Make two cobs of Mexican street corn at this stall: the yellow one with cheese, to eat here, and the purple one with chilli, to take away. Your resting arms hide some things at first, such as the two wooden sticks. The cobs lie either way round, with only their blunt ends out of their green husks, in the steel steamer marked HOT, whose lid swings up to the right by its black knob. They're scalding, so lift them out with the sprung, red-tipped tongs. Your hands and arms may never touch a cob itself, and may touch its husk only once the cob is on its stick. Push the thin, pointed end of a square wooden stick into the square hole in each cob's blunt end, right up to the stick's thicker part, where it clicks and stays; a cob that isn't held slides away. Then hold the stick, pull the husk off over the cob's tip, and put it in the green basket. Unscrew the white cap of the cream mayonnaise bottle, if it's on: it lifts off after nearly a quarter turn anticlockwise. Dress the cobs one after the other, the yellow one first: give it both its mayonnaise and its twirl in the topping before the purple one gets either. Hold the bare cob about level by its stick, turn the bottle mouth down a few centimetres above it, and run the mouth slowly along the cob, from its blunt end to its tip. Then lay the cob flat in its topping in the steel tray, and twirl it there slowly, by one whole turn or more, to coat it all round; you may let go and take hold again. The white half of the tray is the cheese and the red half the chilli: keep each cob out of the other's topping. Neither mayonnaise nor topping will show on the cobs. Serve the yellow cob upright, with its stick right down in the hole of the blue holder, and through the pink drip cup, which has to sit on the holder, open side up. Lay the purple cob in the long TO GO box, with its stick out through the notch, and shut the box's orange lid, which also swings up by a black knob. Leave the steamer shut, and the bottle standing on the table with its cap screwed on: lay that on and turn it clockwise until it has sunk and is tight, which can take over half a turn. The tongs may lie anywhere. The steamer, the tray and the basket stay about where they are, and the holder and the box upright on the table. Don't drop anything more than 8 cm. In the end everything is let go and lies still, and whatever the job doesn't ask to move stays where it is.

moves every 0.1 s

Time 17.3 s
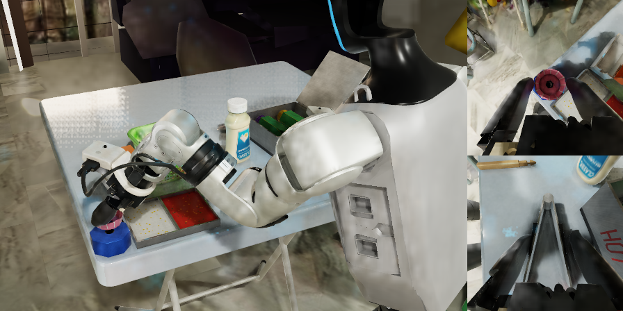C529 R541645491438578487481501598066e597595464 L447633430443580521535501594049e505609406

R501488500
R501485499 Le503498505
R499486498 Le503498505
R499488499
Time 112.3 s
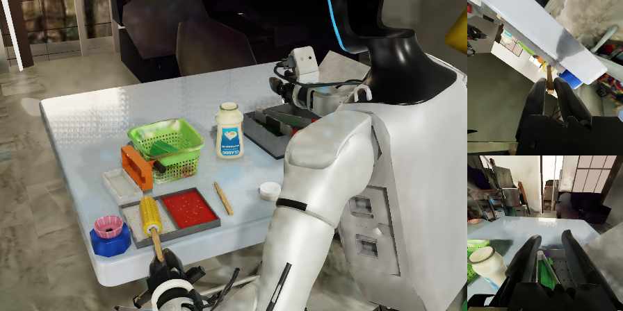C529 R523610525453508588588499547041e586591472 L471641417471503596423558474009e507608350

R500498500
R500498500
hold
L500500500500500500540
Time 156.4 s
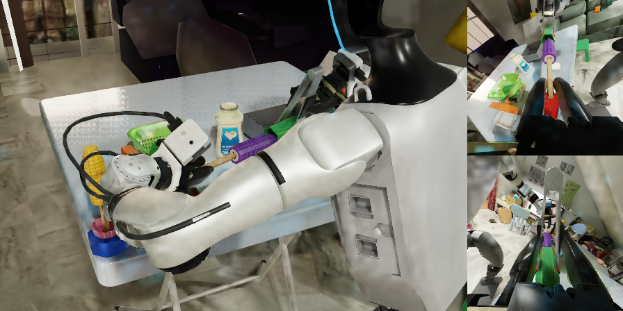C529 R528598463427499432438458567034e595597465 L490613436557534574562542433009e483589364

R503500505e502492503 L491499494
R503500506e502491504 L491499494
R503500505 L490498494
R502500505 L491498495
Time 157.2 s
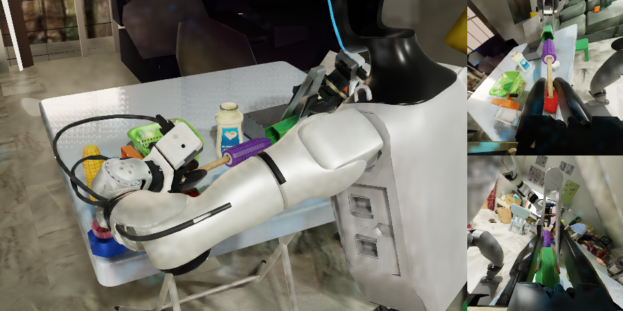C529 R529598464427499432439458567034e595595465 L487613434557534574562541433009e483589363

R501500502 L496498499
L497499499
hold
hold
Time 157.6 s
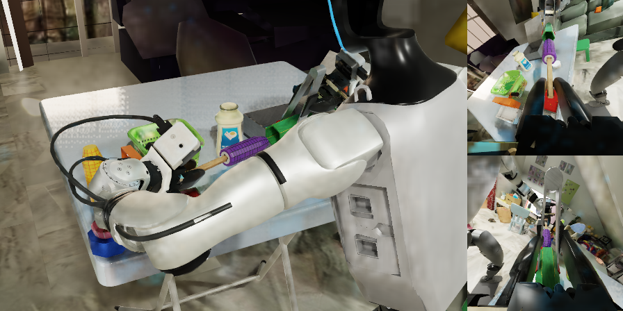C529 R529598464426499432439458567034e596595465 L486613434557534575563541434009e483589363

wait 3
R485500505498508499490 L496500493497495495491
R470499510496515498490 L493500486495491490491
R474502506497512497490 L494500489496492491491
R472502506496513497490 L495498493497492490491
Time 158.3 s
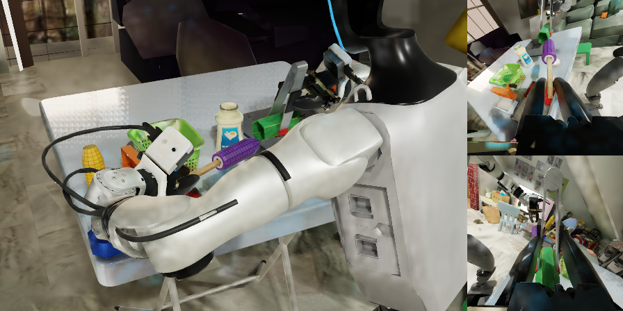C529 R521597468417498444449462577034e595595466 L484613430553533578571532438009e484587359

R467501509495516497490 L493499492496490488491
R474501506496512498490 L494500493496492490491
R472502506496513498490 L494499495496491489491
R467502508495516498490 L492499494495489488491
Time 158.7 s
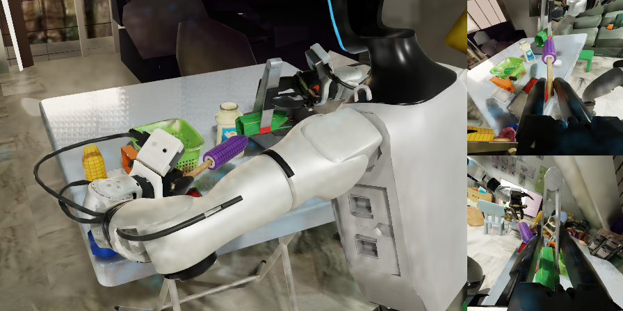C529 R513597471410497457460466585034e593595466 L482613428549531582580522444009e485585357

R459501511494520497490 L490501492494487485491
R458503512494521496490 L490500494494487485491
R472503507496513497490 L494500498496491490491
R473504507496513497490 L494501497495491489491
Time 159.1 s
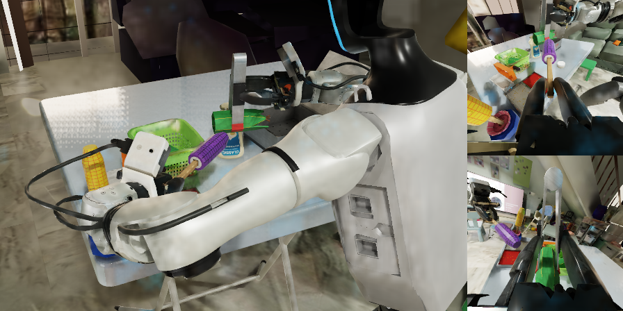C529 R500597476402498481482475595034e587598468 L478613425541529587590504456009e486582354

R468504510496516498490 L493502497494490487491
R474502506497512498490 L494502497495492490491
R474505508497513497490 L494502498495492490491
R470504512497516497490 L494503497494490488491
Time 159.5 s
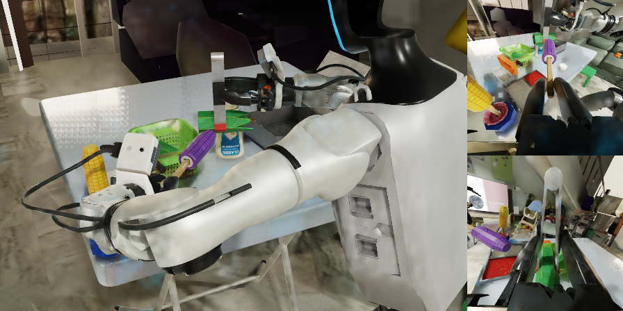C529 R492599479400500495496480598034e582600469 L476613425536529589593493465009e487580353

R474502508498512499490 L495503497495492490491
R474506512497514497490 L495504498495491489491
R471506515497516497490 L493504499494490487491
R475503510498512498490 L495504498494492490491
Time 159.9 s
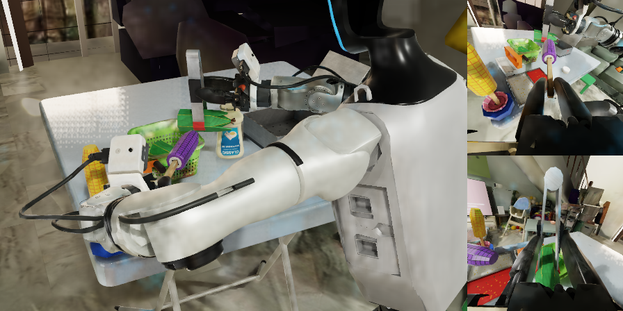C529 R481600484401502515515486598034e571603469 L473613424528530591595477479009e487578352

R475506513498514497490 L494503499494492489491
R470505515497516498490 L493502500494490488491
R474502509498512499490 L494503499495492490491
R477504512499512498490 L495503499495492491491
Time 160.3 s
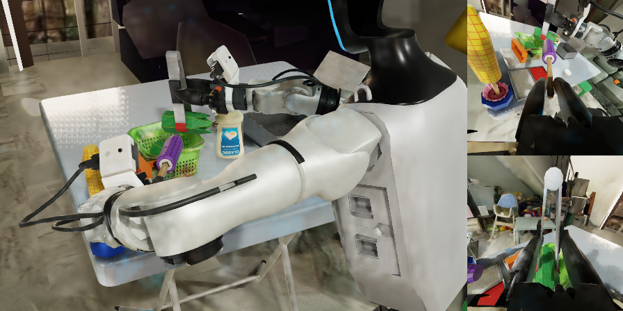C529 R473603490405506532531491595034e560604467 L470613424522532592593465490009e487576352

R477502512499513498490 L494502500495492491491
R473499509499512499490 L494502500495492490491
R483499506501508498490 L496501500497495494491
R486498504501506499490 L498501500498498497491
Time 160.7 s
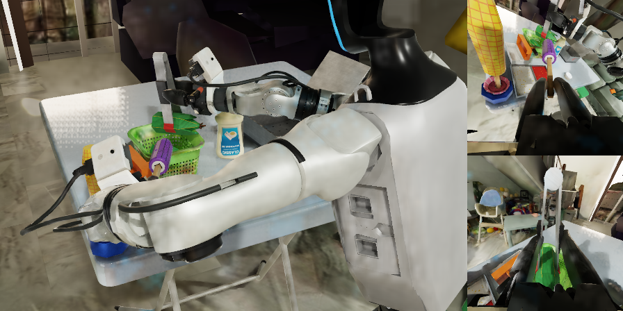C529 R467605494410510543543494590034e553603464 L469614424518534592590456499009e487576352

R485496502501505500490
R483494500501505500490
R486492501502505501490
R487491500502503501490
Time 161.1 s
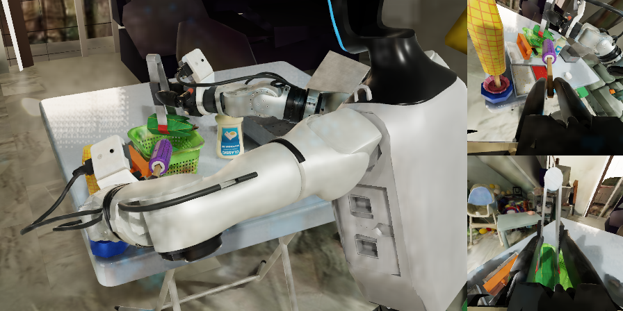C529 R463607496415513551550495586034e547601462 L469614424518535592590455500009e487575352

R487491499502502501490
R487490499503502501490
R486490497503502501490
R488490496503501502490
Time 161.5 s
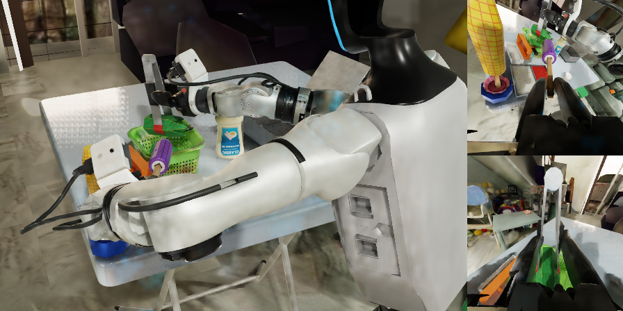C529 R461607498417515554554496584034e543599461 L469614424518535592590455500009e487575352

R491489495503500502490
R493488494504499502490
R492486492504498502490
R492485491504497502490
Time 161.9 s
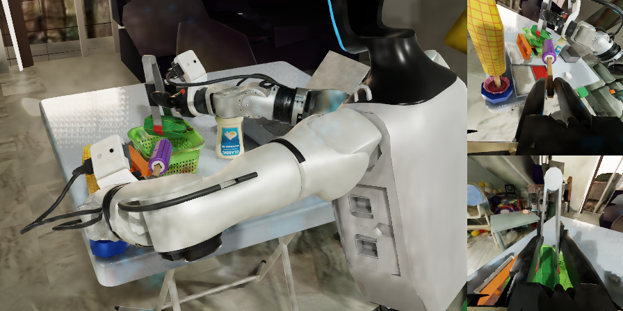C529 R461608498418515556556496583034e542599460 L469614424518535592590455500009e487575352

R492486491504497502490
R494489493504498502490
R496494496
R498496497
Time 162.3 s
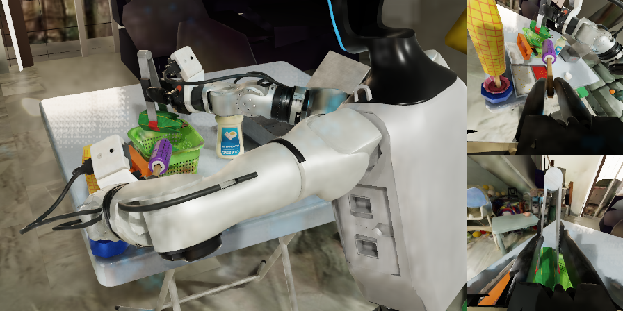C529 R459605497417512555555494584034e541598460 L469614424518535592590455500009e487575352

R499499499
hold
hold
R500511499
R500521498
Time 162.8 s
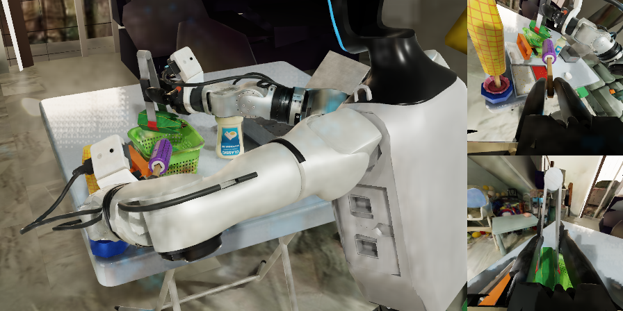C529 R459606496417511555555494584034e541598459 L469614424518535592590455500009e487575352

R500529498
R502532500
R502524501
R502515501
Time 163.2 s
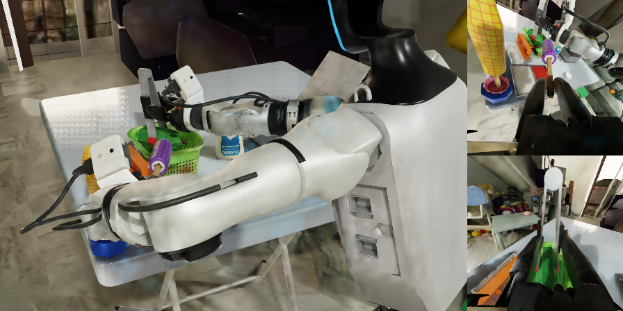C529 R459614496417511555555495583034e540600456 L469614424518535592590455500009e487575352

R502508501
R501504499
R500502499500499499514
R500503499499499499508
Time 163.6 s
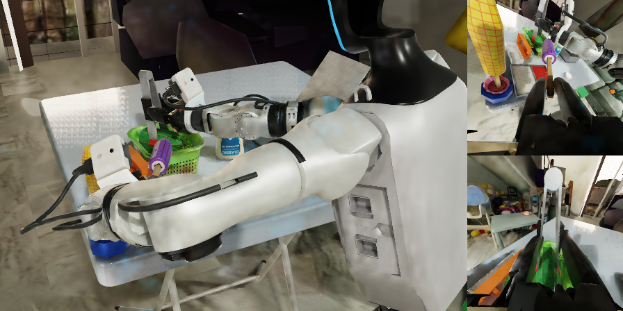C529 R459615496417511555555494583039e539600456 L469614424518535592590455500009e487575352

R501503499499499499506
R501503500
R501502500
R501503501
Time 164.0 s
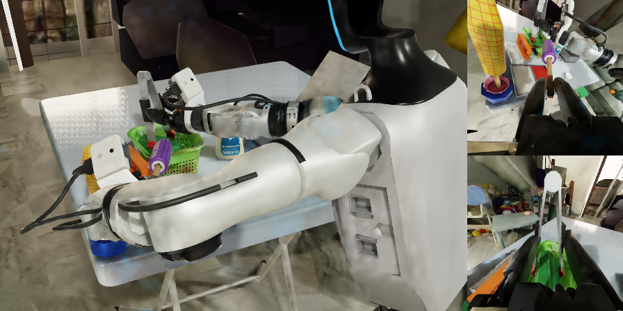C529 R459615496417511554554494584043e540600456 L469614424518535592590455500009e487575352

R503486499
R504468498
R505454496
R503452493
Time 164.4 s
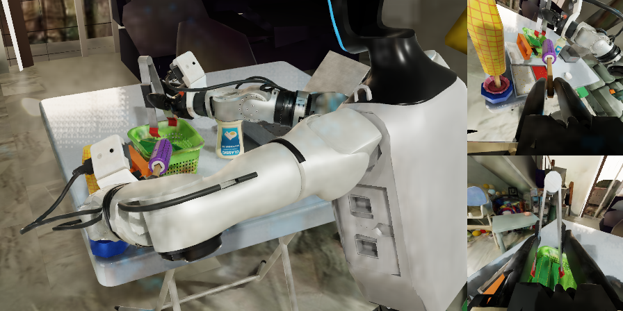C529 R460605496417512555554494584043e544600460 L469614424518535592590455500009e487575352

R516471490499498498500
R528490485498497495500
R536503481498496493500
R524500484498497495500
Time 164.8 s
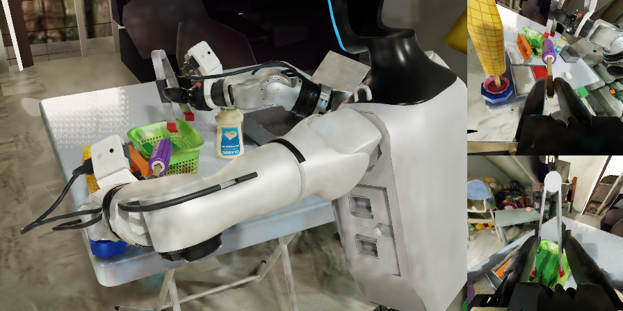C529 R470603491416519551551491586043e552602464 L469614424518535592590455500009e487575352

R525500487499497495500
R530503489498496494500
R538507489498496491500
R526502490498497495500
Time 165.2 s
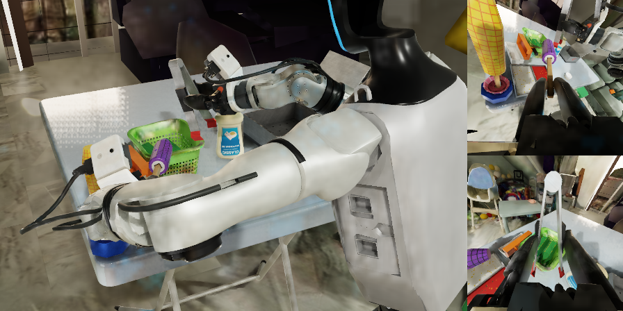C529 R480605486416527547545488588043e560604466 L469614424518535592590455500009e487575352

R526504491498496494500e517505500
R532507493497496492500
R540510493497495489500
R527505495498497492500
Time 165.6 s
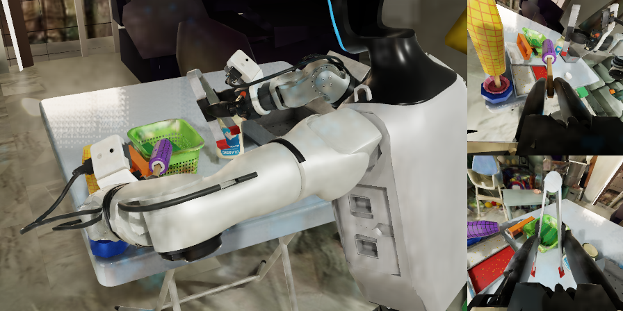C529 R490608483417538541538486591043e567605467 L469614424518535592590455500009e487575352

R527507496498496491500
R532510496497495489500
R536512497497495488500
R535513497496493487500
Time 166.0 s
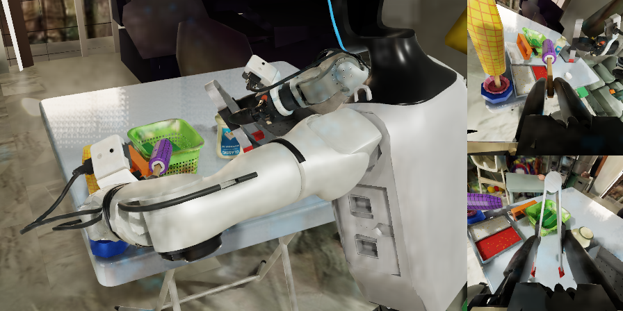C529 R501612480420550534530483594043e575602469 L469614424518535592590455500009e487575352

R537515499496493485500
R531512501497495488500
R530513501496494487500
R532515504496493485500
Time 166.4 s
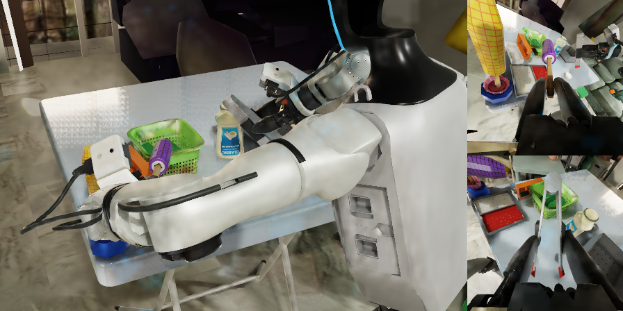C529 R510617479426562526519483597043e582598470 L469614424518535592590455500009e487575352

R526512506497496488500
R526513508497496488500e518477503
R529515510496494485500e518473503
R535519516497493481500
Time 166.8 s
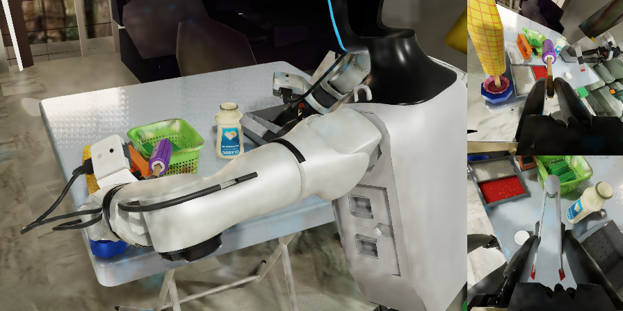C529 R522623481439578515504485599043e589589471 L469614424518535592590455500009e487575352

R531520514496492481500
R532520518497492481500
R531520519497492481500
R530520521497492480500
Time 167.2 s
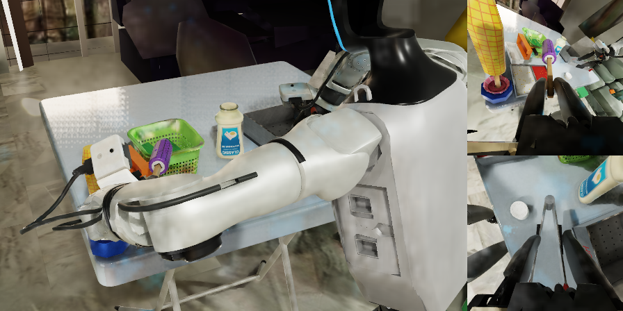C529 R532629484457590503488491599043e590581473 L469614424518535592590455500009e487575352

R529521522497492480500
R530522523497493479500
R529521523498494480500
R523516519499496485500
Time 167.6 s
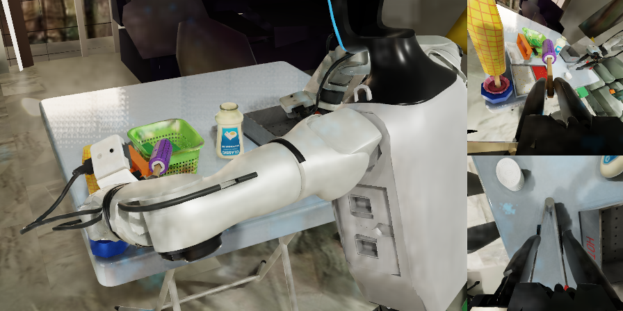C529 R540636490478597496476499597043e586579474 L469614424518535592590455500009e487575352

R516516513499498490500
R511514510500500494500
R506512509501501497500
R504507508
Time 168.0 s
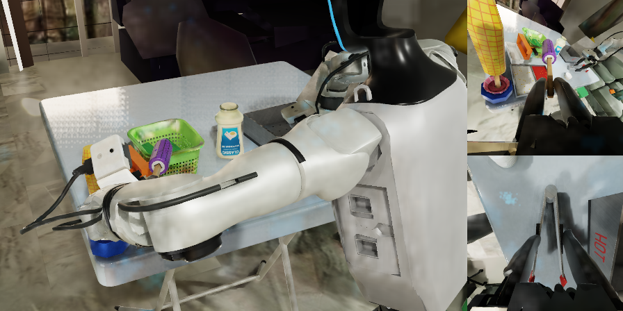C529 R543640491485599493473502596043e584581475 L469614424518535592590455500009e487575352

R503506507
R503507506
R502508506
R501508506
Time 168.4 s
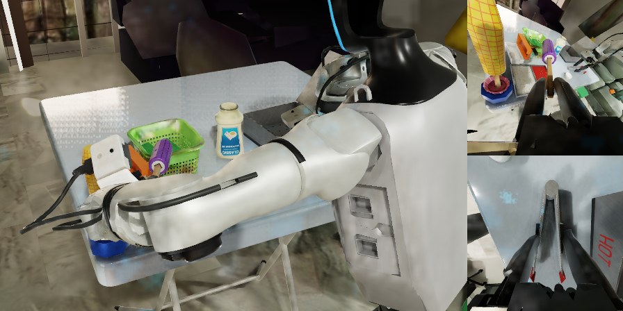C529 R543643491486599493473503596043e584582475 L469614424518535592590455500009e487575352

R502508506
R503506505
R503503505
R502501505
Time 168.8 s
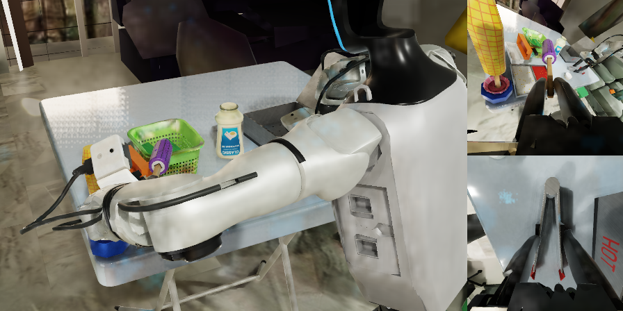C529 R543644491485599493473502596043e584583475 L469614424518535592590455500009e487575352

R503502505
R503501505
R502501505
R502500504
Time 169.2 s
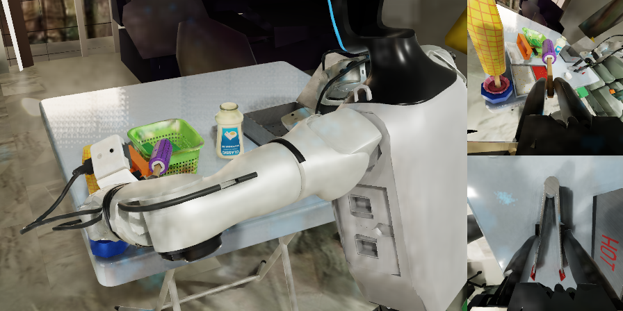C529 R543645492485599494474501597043e584583475 L469614424518535592590455500009e487575352

R502500502
hold
R501500500500500500525
R500500500500500500525
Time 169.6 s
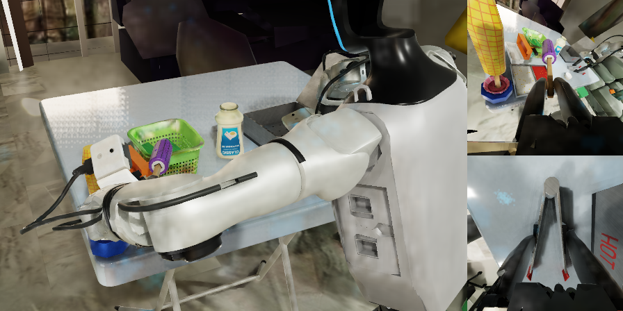C529 R544645493485599495475501597060e584583475 L469614424518535592590455500009e487575352

R500499500500500500514
hold
hold
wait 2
R499484501
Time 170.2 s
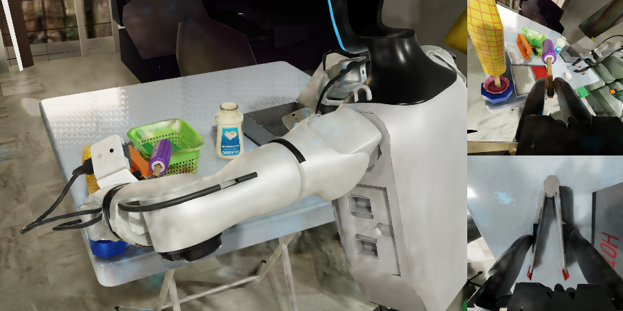C529 R544644493485599496475501597067e584583474 L469614424518535592590455500009e487575352

R499469501
R492468500499502508500
R486476498497504516500
R480482499497505522500
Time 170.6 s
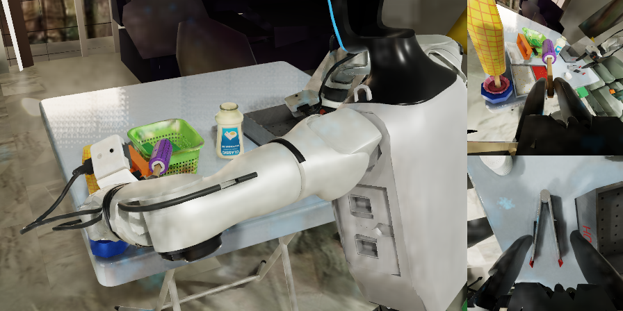C529 R543636494479598496478499598067e587578474 L469614424518535592590455500009e487575352

R475480501499506525500
R473480502499506526500
R473480503499506526500
R472481505499506526505
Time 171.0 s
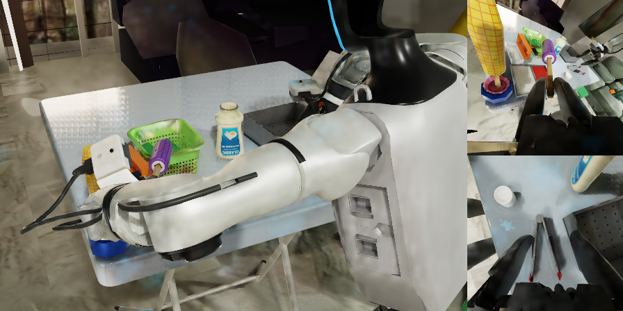C529 R536631494451587497487496599068e592578472 L469614424518535592590455500009e487575352

R473482507499507526505
R473483508499507526500
R473485508499507526500
R473487510499507526500
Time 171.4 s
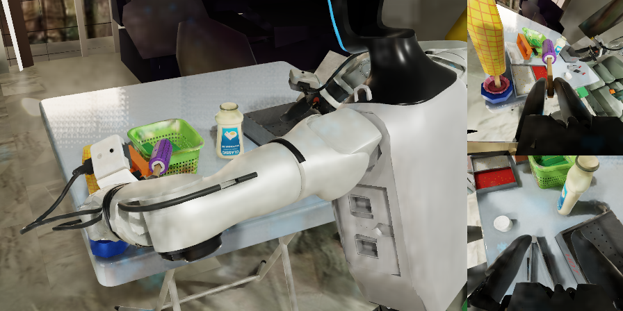C529 R527627497429570501497495600071e594581470 L469614424518535592590455500009e487575352

R475489511500507526500
R475491512500508526500
R476493513500508525500
R478496513500507523500
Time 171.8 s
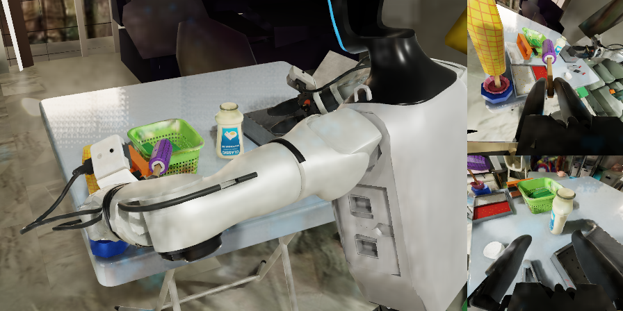C529 R519626500412546508507497600071e593590469 L469614424518535592590455500009e487575352

R482498513500507519500
R485498511500505516500
R488499509500504512500
R490501507500503510500
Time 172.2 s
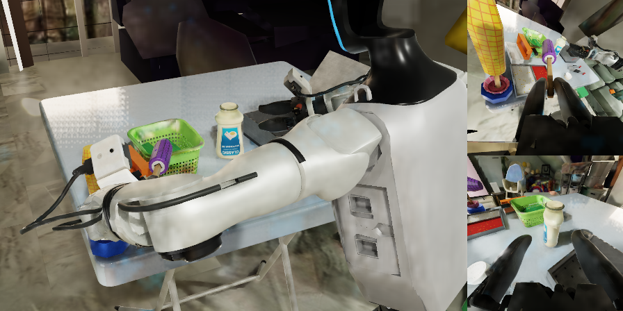C529 R513626504406530514514499599071e588598467 L469614424518535592590455500009e487575352

R492501505500502508500
R492502503500502508500
R493501503500501507500
R492501502500501507500
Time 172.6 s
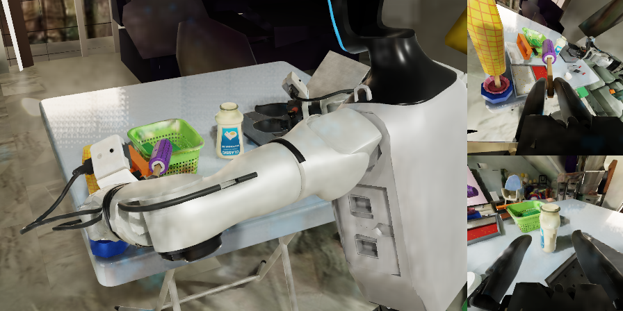C529 R511626506404522517517501598071e585602467 L469614424518535592590455500009e487575352

R494501502500501506500
R496501499500500504500
R497500498
R497498497
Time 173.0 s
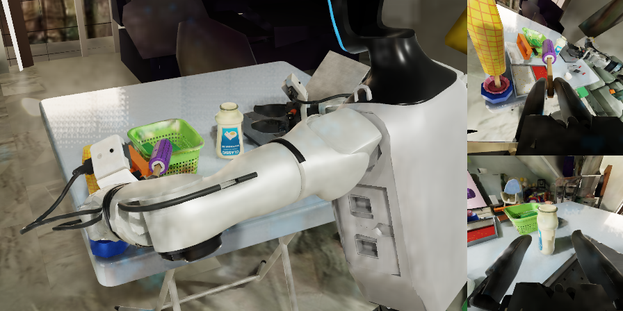C529 R510627507403519518519501598071e583603466 L469614424518535592590455500009e487575352

R497498497
R497499496
R497499497
R498499497
R499499498
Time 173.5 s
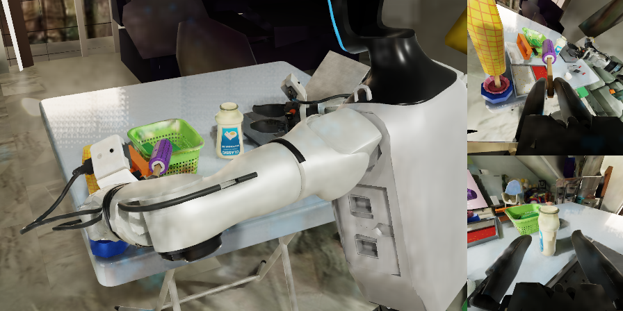C529 R510626507403518517518501598071e582603466 L469614424518535592590455500009e487575352

hold
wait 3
R489502503
R477504506
R472507508
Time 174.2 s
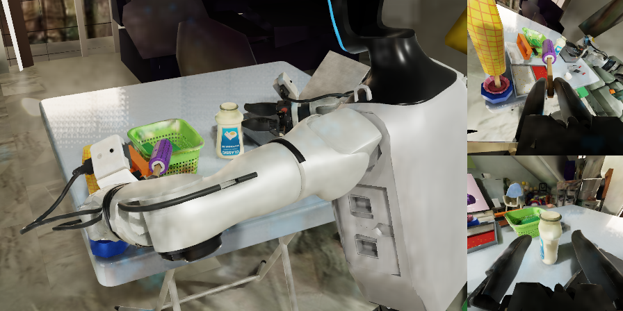C529 R504626508403516516517502599071e577604467 L469614424518535592590455500009e487575352

R475510508
R478510507
R480509506
R488508504
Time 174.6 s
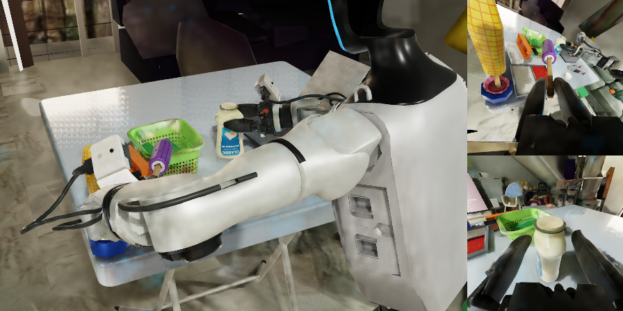C529 R495628510403516517517502598071e567604468 L469614424518535592590455500009e487575352

R494507502
R498504501
R497501499
R497499499501500500460
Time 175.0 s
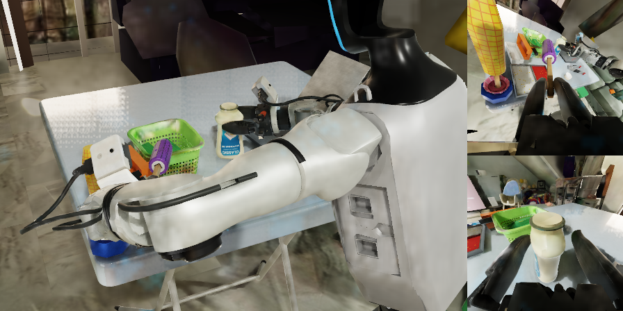C529 R495629510403517518518502598065e564603468 L469614424518535592590455500009e487575352

R497499498501499500460
R497499498501499500460
R498501499500499499460
R498501499500500499460
